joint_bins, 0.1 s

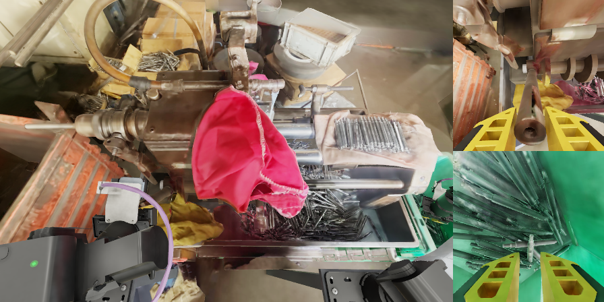R joints -60 179 120 -19 14 -32, 217 -769 -291, -11 -29 -95, -48 -82 31, 19. L joints -73 54 28 -51 -40 -65, 149 191 82, 67 3 -74, -2 -100 -6, 26. Camera 48 1 539, 48 1 -88, 1 -100 -1

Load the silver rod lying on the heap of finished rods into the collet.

128 128 128 129 128 128 50 128 128 128 128 128 128 0
